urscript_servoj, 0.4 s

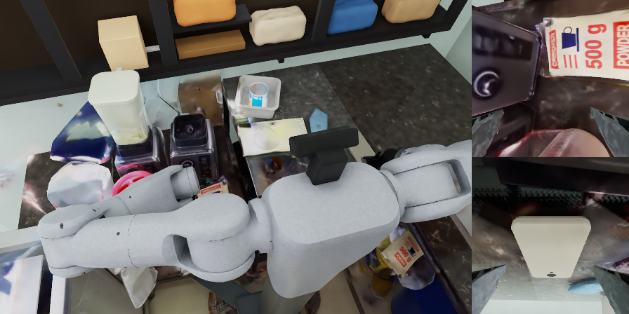R joints -67 26 9 -133 -90 12 15, 278 -382 291, 68 3 -73, -4 100 0, 81. L joints 32 -17 9 -118 -11 41 -14, 364 240 195, 46 -8 -88, -89 -7 -46, 83. Camera -216 222 1168, 56 -15 -81, -25 -97 0
servoj([-1.1766, 0.4625, 0.1656, -2.3156, -1.5765, 0.2133, 0.2657]) # right
rq_move(4) # right
servoj([0.5549, -0.2977, 0.1638, -2.0582, -0.1929, 0.7169, -0.2486]) # left
rq_move(0) # left

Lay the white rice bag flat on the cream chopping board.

rq_move(0) # right
servoj([0.7789, -0.6416, 0.2171, -1.8693, -0.0518, 0.8503, 0.0790]) # left
